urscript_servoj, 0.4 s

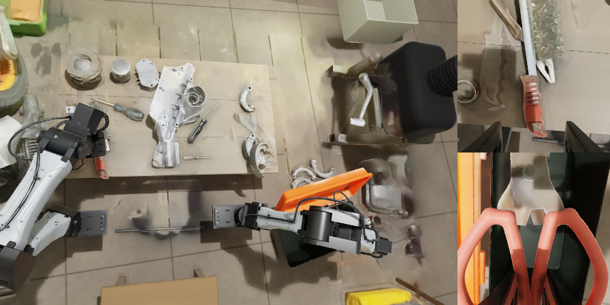R joints -106 106 67 -39 -7 -34, -79 -640 281, 6 -21 -97, -95 -32 1, 22. L joints -21 71 57 -63 -5 -27, 228 209 385, 23 2 -97, 11 -99 1, 45. Camera 28 21 1278, 19 -25 -95, -4 -97 24
servoj([-1.8423, 1.8582, 1.1672, -0.6870, -0.1177, -0.5875]) # right
rq_move(197) # right
servoj([-0.3706, 1.2417, 0.9889, -1.1035, -0.0958, -0.4702]) # left
rq_move(137) # left

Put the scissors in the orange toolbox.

servoj([-1.9253, 2.0592, 1.0589, -0.3831, -0.1445, -0.6042]) # right
rq_move(255) # right
servoj([-0.3933, 1.2302, 0.8419, -0.9782, -0.1414, -0.5648]) # left
rq_move(142) # left
